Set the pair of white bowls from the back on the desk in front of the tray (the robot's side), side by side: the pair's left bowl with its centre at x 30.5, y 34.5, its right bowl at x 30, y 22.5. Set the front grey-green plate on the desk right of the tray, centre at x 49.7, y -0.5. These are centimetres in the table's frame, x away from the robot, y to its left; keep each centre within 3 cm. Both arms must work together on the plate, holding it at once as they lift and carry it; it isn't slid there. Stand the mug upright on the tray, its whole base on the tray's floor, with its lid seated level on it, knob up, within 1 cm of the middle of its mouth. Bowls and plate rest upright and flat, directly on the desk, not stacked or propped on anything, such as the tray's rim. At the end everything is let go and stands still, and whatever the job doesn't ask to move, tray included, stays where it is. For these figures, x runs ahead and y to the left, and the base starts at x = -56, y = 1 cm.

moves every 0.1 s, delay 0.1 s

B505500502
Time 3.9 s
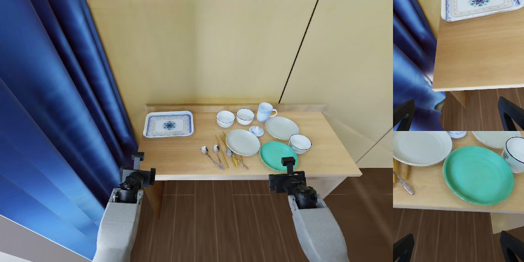C547 R592682359508563578599486501089e583649208 L441677365492559580599516499089e451649213 E500547

L499498501 B510499501
L499497501 B515498500
L499498500 B518498500
L499498500 B520497500
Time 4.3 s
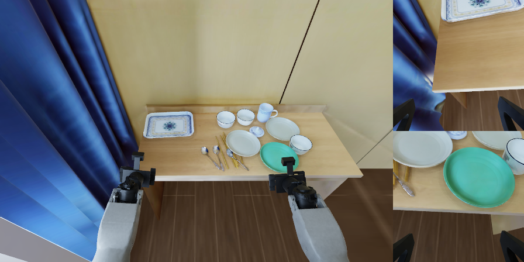C547 R585689358507563578599486502089e576657208 L434685363491559580599516499089e444657211 E500547

L499498501 B520497500
B520497500
B520497500
B520497500
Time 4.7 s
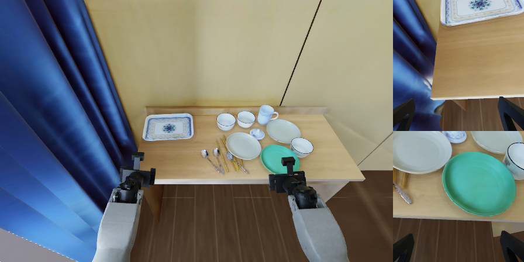C547 R590688361507563578599486502089e581656210 L439684366491559580599516499089e449656214 E500547

B520497500
B520497500
B520496500
B519496500
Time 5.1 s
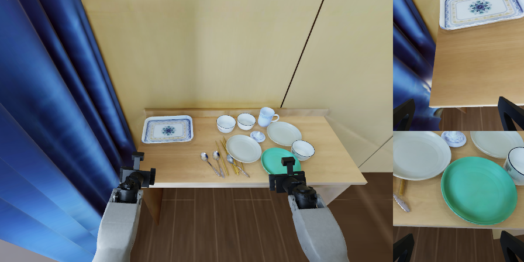C547 R589685360507563578599486502089e580653209 L438681365491559580599516499089e448653213 E500547

B519496501
B519497500
B520497500
B520497500
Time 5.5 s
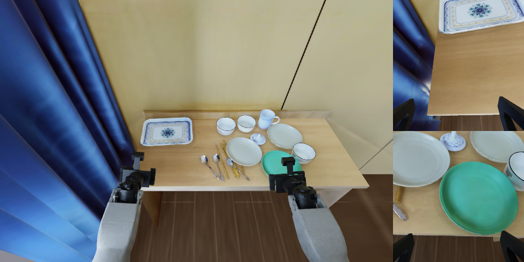C546 R594682361507563578599486502089e586650210 L443678364491559580599516500089e454650212 E500547

B520497500
B520496500
B520496500
B520496501
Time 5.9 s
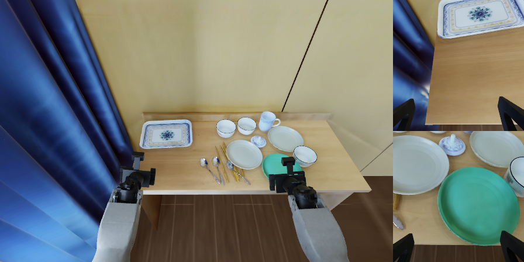C547 R589686361508563578599486501089e580654210 L438682366492559580599516499089e448654214 E500547

B520497501
B520497500
B520497500
B520497500
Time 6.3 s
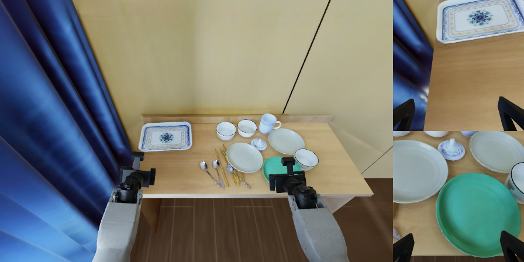C547 R588683361507563578599486502089e579651210 L437679366491559580599516499089e447650214 E500547

B520496500
B520496500
B520496500
B520497500
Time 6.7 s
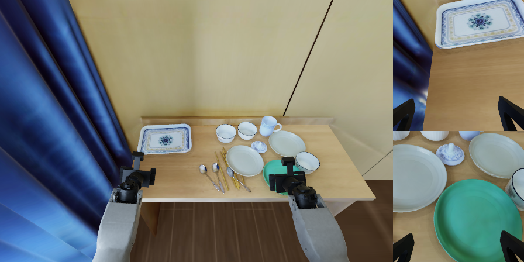C546 R591684361507563578599486502089e582652210 L440680366491559580599516499089e450652214 E500547

B519497500
B519497500
B519497500
B520497500
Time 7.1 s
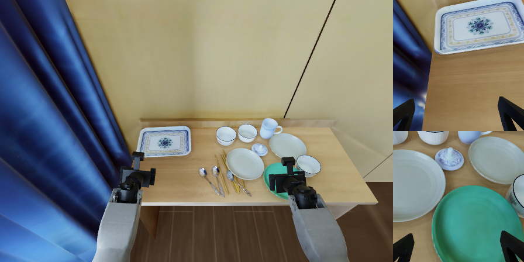C547 R589686360507563578599486502089e580654209 L438681365491559580599516499089e448653213 E500547

B520496500
B520496500
B520496500
B520497500
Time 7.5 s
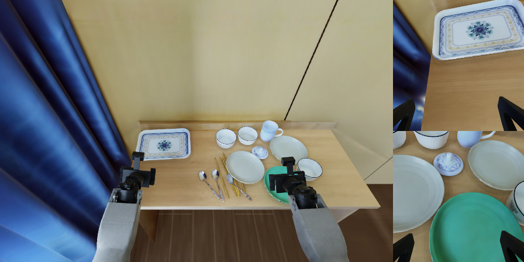C547 R589685361508563578599486501089e580652210 L438680366491559580599516499089e448652214 E500547

B520497500
B520497501
B520497501
B520496500
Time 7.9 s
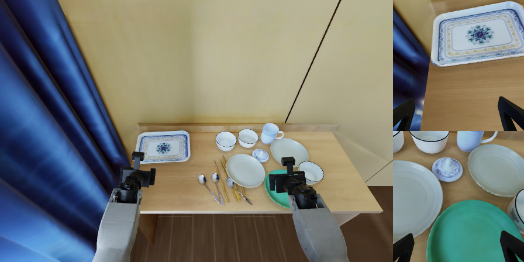C547 R590686358507563578599486502089e581654207 L440682363491559580599516499089e449654211 E500547

B520496500
B520496500
B520497500
B519497500
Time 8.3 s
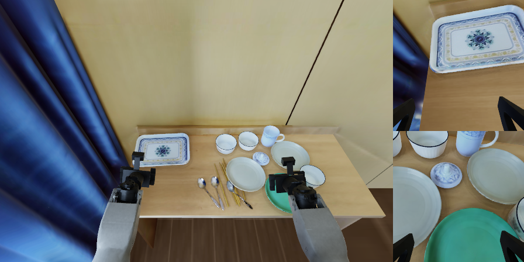C547 R591687357508563578599486501089e581655206 L440683363492559580599516499089e449655211 E500547

B519497500
B519497500
B520497500
B520497500
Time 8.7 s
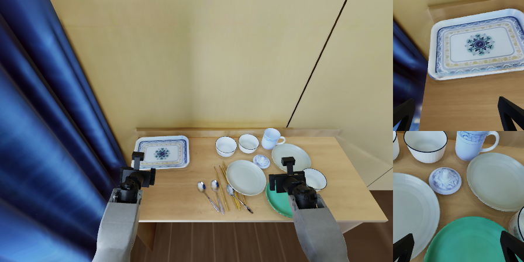C547 R591684365505563578599486504089e586652214 L440680366489559580599516502089e454652214 E500547

B520496500
B520496500
B520496500
B520497500
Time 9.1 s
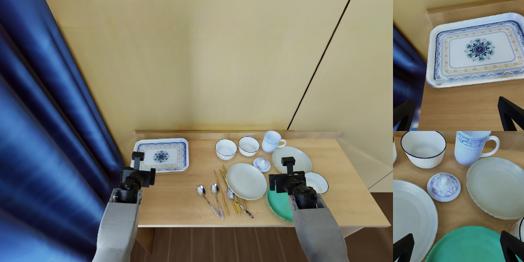C547 R590687358507563578599486502089e581655208 L439683364491559580599516499089e449654211 E500547

B520497500
B520497500
B520497500
B520496500
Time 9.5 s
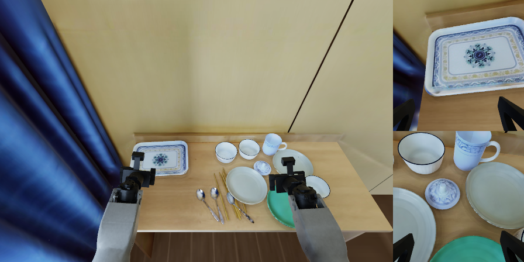C547 R593684355507563578599486502089e584652205 L442680360491559580599516499089e452652208 E500547

B520496500
B520496500
B519497501
B519497500
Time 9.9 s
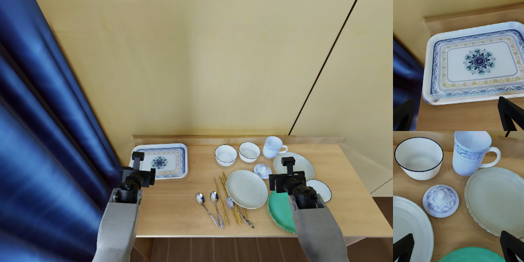C546 R589684362508563578599486501089e579652211 L438680368492559580599516498089e447652216 E500547

B519497500
B520497500
B520496500
B520496500
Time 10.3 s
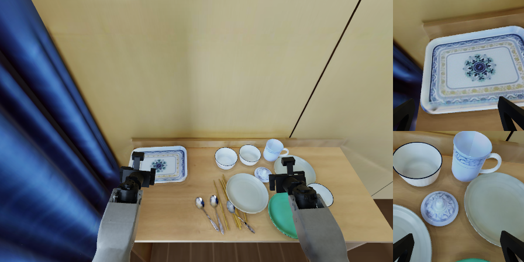C547 R589686360507563578599486502089e580654210 L438682365491559580599516499089e448654213 E500547

B520496500
B520497500
B520497500
B520497500
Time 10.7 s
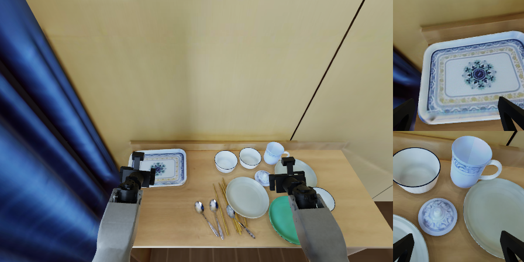C547 R590687359507563578599486502089e582655208 L440683364491559580599516499089e450654212 E500547

B520497501
B520496500
B520496500
B520496500
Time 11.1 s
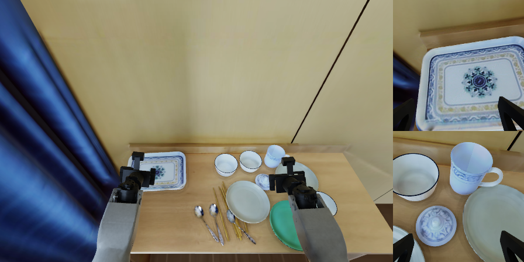C547 R590685360508563578599486501089e581653209 L440681365492559580599516499089e449652213 E500547

B520497500
B520497501
B519497500
B519497500
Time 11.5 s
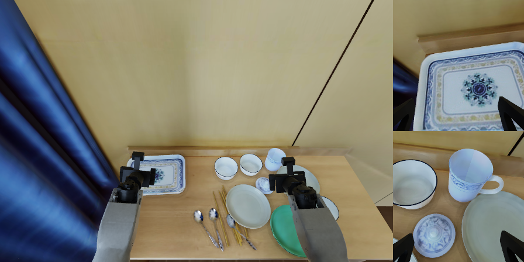C547 R592687362507563578599486502089e584655211 L442683366491559580599516499089e452655214 E500547

B519497500
B520496500
B520496500
B520496500
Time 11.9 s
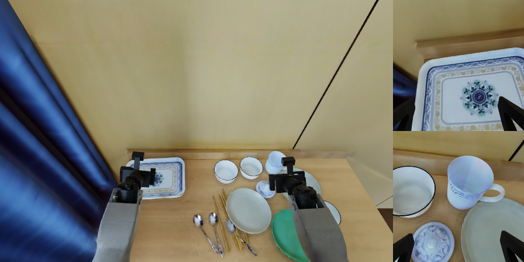C547 R592685361507563578599486502089e584653210 L441681365491559580599516500089e452653213 E500547

B515497501
B510498500
B505498500
hold
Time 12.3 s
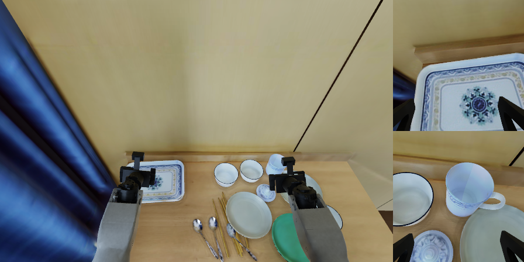C547 R592688359507563578599486502089e583656208 L441684363491559580599516499089e451656211 E500547

hold
hold
R499499508498498501490 L511501501499501499495
R498499515497496501490 L523503502498503497495
R500496521497496501485 L534505503497504496491
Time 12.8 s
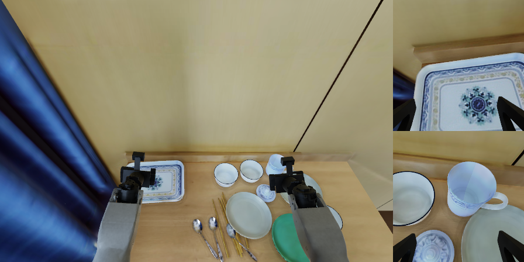C547 R591689359505564577599487504081e583656209 L442685363492560580599515498086e451656212 E500547

R502494521497496501490 L538504505497505496493
R500496517497497501489 L538504505496504495490
R499497513497497501494 L535504505496504495493
R499498511498497501490 L536503505497504495490
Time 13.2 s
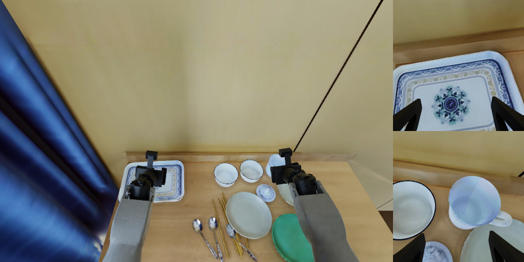C547 R591687367501567574599488509064e588655218 L457686364500564577599510492073e455656214 E500547

R499499511498497501494 L537504505497504496493
R501499511497498501491 L537505504497504496490
R500498512497498501494 L537504505497505495493
R499497513498497501490 L536504505497504495490
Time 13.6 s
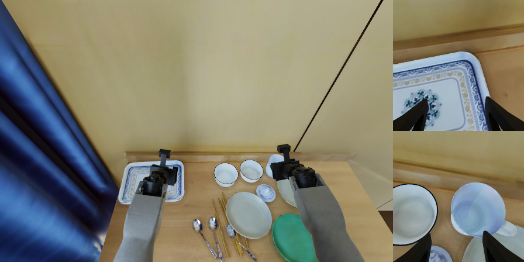C547 R590687370498570571599490513051e590654223 L471688366508567573599504485059e460656218 E500547

R499498512498497501494 L535504505496504496494
R500498511498498501491 L538504504496504495490
R501498511498498501494 L538503505497505495493
R499498511498497501490 L537503505497504496490
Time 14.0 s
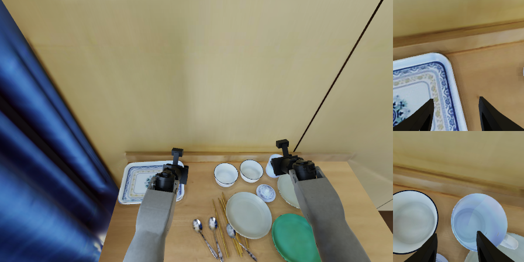C547 R590687375494572569598491517039e593653229 L485690367517570569598497480046e465656222 E500547

R500498511497497501494 L536504505497504496494
R501498507 L538504506497504495492e506498515
R502498504 L537504506497504496495e505497516
L532505508497503498495
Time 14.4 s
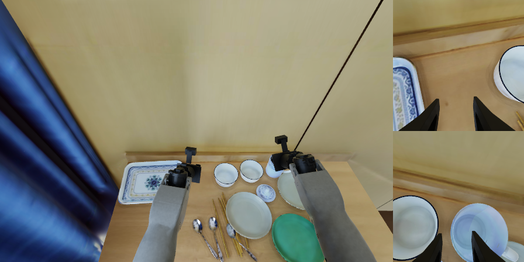C547 R589686379492574567598492521030e595651234 L501693369526572564596489474035e469655226 E500547

R499502499 L529505510498502498500
L526504508499502498500
L522501505499502498500e501498511
L514501504e496498509
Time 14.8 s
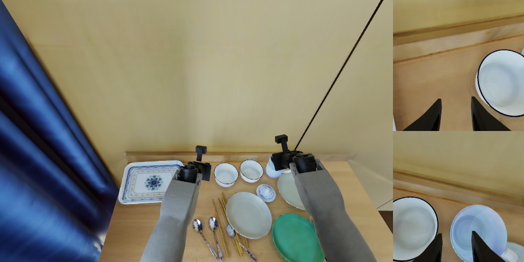C547 R589685379492574567598492521030e595651234 L511695371529573561595486471032e473654232 E500547

L509502505
L505503506500500500500
Re506499500 L510503505
Re506499500 L510502505e496498510
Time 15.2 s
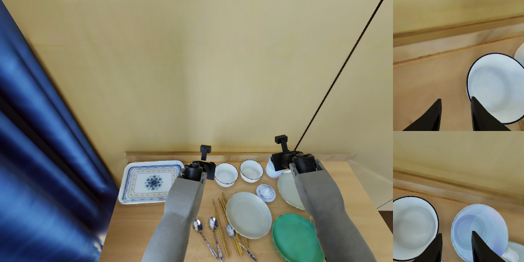C547 R589686378491574567598493521030e595651234 L515696373530574561594485471032e472653234 E500547

R503499501 L514500505e495498510
R503498501 L508499504
L500501505500500500500
L502503504
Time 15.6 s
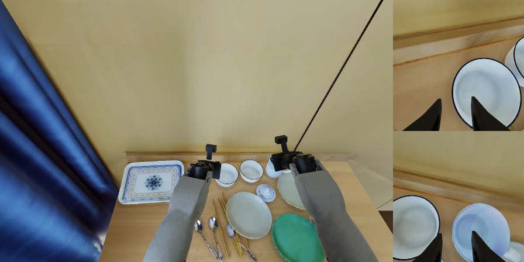C547 R589686378491574567598493521030e596651234 L521696374532573560594484470032e472653237 E500547

L505503503
L507501503500501500500e493498508
L508500503e491498509
L507500504
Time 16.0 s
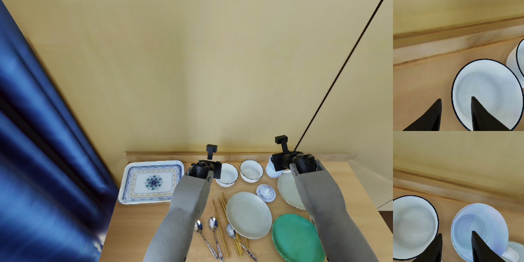C547 R589686378491574567598493521030e596651234 L524697374533574559594483469032e472652239 E500547

L498500505
L499501502
Le495500503
Le495500503
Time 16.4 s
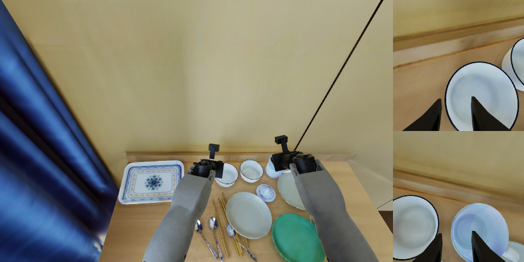C547 R589686378491574567598493521030e596651234 L524697375533573559594483469032e471652240 E500547

hold
L499499502
hold
hold
hold
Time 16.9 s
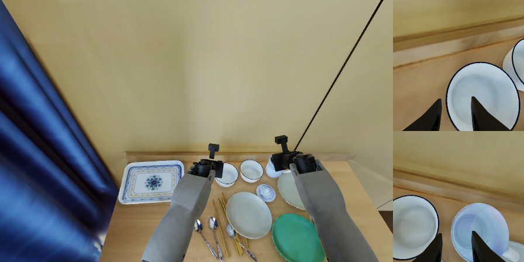C547 R589686378491574567598493521030e596651234 L524697375533573560594484469032e470652241 E500547

R498510507 L501509507499500499500
R497520513 L502519513
R497528514 L502526514
R496530513 L504528512
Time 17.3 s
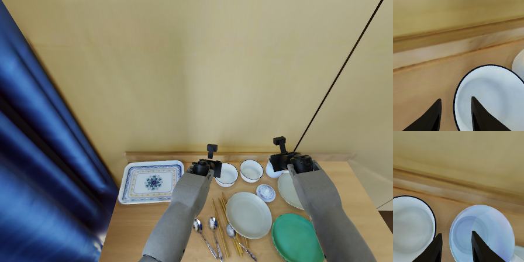C547 R589691381491574566598493521030e596651236 L523703379532574560594484470032e470651244 E500547

R496526507 L506524505e498495513
R498521503 L504519501e496497509
R499510502501500500470 L502508501500500499468
R500503501501500500470 L495502503500500500468
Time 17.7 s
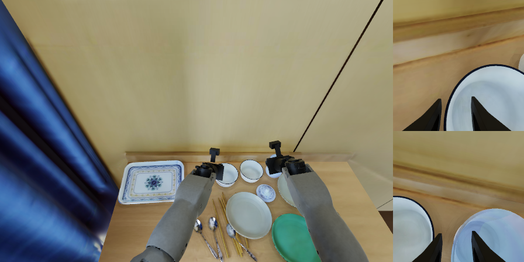C547 R588701383491574566598494520023e593650239 L527711380534573559593482468024e470649249 E500547

R499500501500500500485 L497500501500500500484
R498501500500500500489 L499500500500500500492
R498501500500500500489 L500500500500500500492
R498501500500500500489 L500500500500500500492
